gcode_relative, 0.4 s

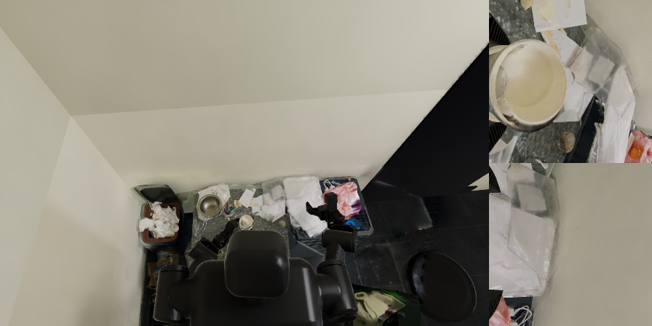R 473 -345 227, 78 20 -59, 25 -97 1, 94. L 410 2 44, 55 -66 -50, -77 -64 1, 67. Camera -82 38 1495, 52 -2 -85, -3 -100 1

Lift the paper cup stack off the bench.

T1 G91 G1 X-2.3 Y6.4 Z-1.3 A1.9 B0.7 C0.0 S94.4
T2 G91 G1 X-1.7 Y0.8 Z12.9 A0.0 B0.0 C0.0 S59.5
